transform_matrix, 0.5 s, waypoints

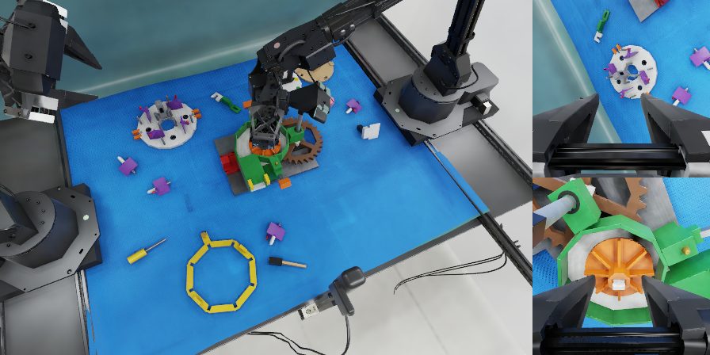R 32 -31 82, -1 0 -100, -87 49 0, 46. L 88 243 298, 22 -54 -81, -72 47 -51, 40. Camera -331 135 646, 42 -20 -89, -39 -92 2
right matrix: -0.489 -0.872 -0.005 0.032 -0.872 0.489 -0.004 -0.031 0.006 0.003 -1.000 0.082; gripper: 0.046
left matrix: -0.659 -0.720 0.219 0.088 -0.695 0.471 -0.543 0.243 0.288 -0.510 -0.811 0.298; gripper: 0.040

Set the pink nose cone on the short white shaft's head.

right matrix: -0.715 -0.699 0.001 0.072 -0.699 0.715 0.013 -0.078 -0.010 0.009 -1.000 0.160; gripper: 0.047
left matrix: -0.660 -0.719 0.219 0.088 -0.694 0.471 -0.544 0.243 0.288 -0.511 -0.810 0.299
